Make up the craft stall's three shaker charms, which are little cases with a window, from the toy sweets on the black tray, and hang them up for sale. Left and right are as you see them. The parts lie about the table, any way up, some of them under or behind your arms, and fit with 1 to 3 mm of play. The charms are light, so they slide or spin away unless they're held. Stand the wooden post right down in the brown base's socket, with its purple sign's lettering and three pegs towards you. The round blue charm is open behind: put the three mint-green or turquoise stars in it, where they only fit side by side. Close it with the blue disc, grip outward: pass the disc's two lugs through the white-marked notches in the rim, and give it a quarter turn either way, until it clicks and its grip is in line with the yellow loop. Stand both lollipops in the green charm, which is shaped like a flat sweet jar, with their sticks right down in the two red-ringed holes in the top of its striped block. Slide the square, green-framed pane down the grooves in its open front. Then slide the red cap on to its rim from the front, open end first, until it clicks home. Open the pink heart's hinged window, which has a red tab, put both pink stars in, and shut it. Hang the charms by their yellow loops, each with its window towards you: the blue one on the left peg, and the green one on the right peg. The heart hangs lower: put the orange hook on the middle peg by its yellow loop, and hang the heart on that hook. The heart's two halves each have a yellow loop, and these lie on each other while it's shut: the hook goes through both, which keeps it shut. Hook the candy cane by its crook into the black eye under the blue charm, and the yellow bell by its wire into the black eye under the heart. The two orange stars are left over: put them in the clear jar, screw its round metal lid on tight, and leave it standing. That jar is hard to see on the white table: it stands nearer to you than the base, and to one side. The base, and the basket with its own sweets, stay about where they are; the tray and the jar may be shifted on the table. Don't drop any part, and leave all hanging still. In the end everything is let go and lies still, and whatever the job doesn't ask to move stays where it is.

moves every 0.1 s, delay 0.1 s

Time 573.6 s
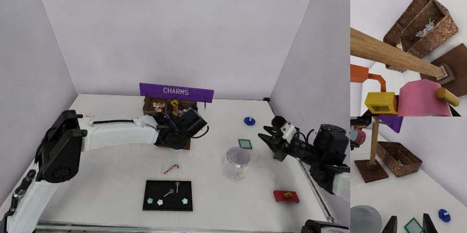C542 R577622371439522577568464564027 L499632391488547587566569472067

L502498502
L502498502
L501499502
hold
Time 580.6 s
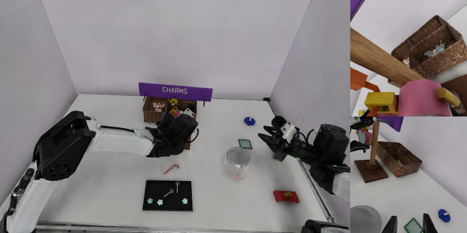C542 R577622371439521577568464564027 L500633399493525596575565488067

L500498496499501504500
L500499495499501504500
L500498495499501504500
L499499496499501503500
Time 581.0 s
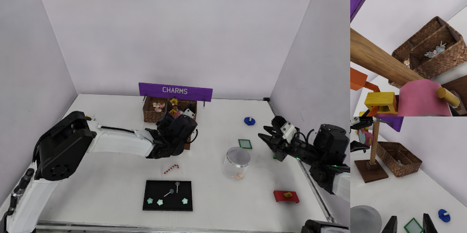C542 R577622371439521577568464564027 L500633399493525597574566488067

L500499496499501503500
L500499497
L499498498
L499498499
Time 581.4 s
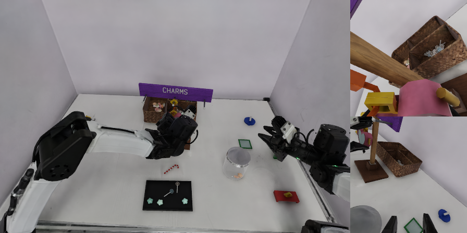C542 R577622371439521577568464564027 L500633398493525596572568487067

L499498499
hold
hold
hold
